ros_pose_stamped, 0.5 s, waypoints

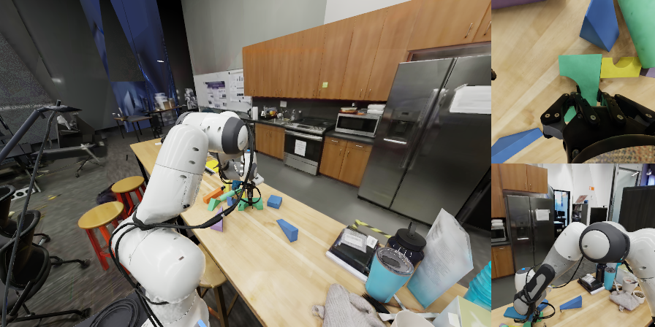R 602 95 21, 0 0 -100, 88 47 0, 38. Camera -103 -315 688, 77 47 -44, 50 -86 -5
pose: {position: {x: 0.6019, y: 0.0948, z: 0.0214}, orientation: {x: 0.513, y: 0.858, z: 0.001, w: 0.000}}
gripper: {position: 0.0381}

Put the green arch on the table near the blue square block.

pose: {position: {x: 0.5922, y: 0.0928, z: 0.0796}, orientation: {x: 0.513, y: 0.858, z: -0.002, w: 0.001}}
gripper: {position: 0.0000}
